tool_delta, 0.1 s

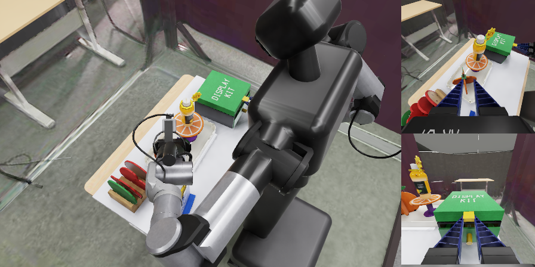R 211 1058 875, -88 4 47, 47 0 88, 26. L -95 923 585, -4 58 82, 100 1 5, 27. Camera 1182, 0 84 55, 100 0 0

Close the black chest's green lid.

R494501499500499500498 L500500500500500500501
